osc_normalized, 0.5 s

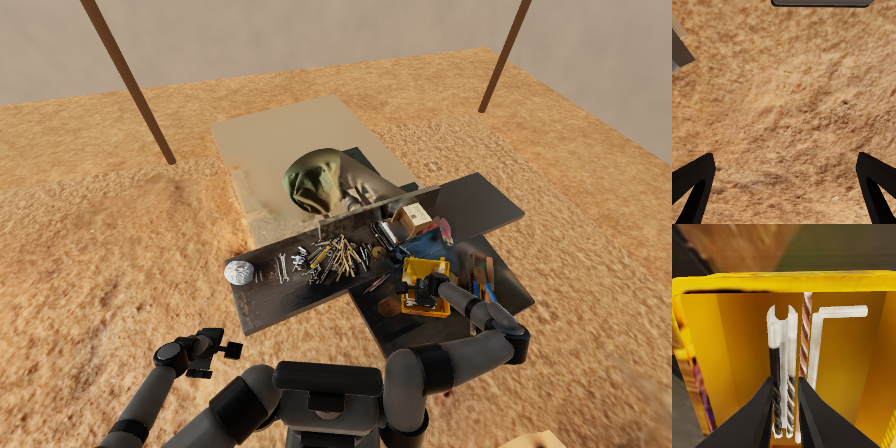R 401 -317 21, -2 0 -100, 100 -9 -2, 16. L 125 370 140, 1 0 -100, -100 0 -1, 89. Camera -117 -14 1102, 64 3 -77, 6 -100 1

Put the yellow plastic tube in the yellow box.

[0.002, -0.002, 0.013, 0.001, -0.003, 0.004, 0.64, 0.000, 0.000, 0.000, 0.000, 0.000, 0.000, -0.98]
